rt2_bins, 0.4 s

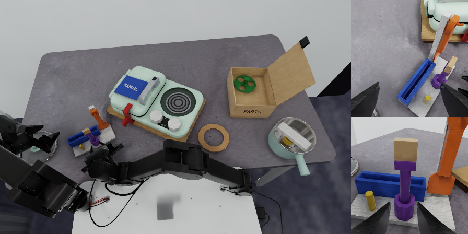R 202 256 79, 82 51 -26, 53 -85 0, 31. L 222 387 199, 69 -38 -61, -48 -88 0, 71. Camera -146 -44 865, 50 -3 -87, -9 -100 -1

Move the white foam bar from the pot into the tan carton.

0 129 118 130 119 132 127 163 128 128 128 128 128 128 46
